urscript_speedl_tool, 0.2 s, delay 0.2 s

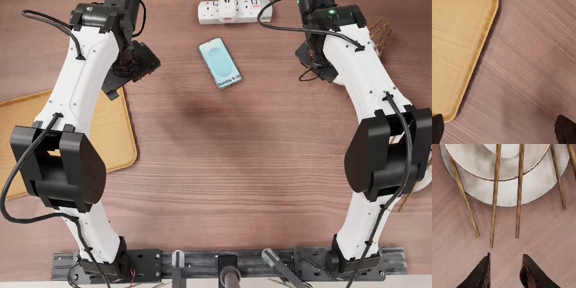R 241 763 428, 27 94 21, 68 -3 -73, 20. L -198 742 383, -7 99 9, 77 0 63, 86. Camera 889, -1 95 30, 100 1 0

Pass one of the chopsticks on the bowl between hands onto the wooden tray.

speedl(in_tool([-0.005, 0.001, 0.036, -0.01, -0.02, -0.02]), a=5) # right
rq_move(205) # right
speedl(in_tool([0.017, 0.029, 0.004, 0.06, -0.17, -0.06]), a=5) # left
rq_move(45) # left
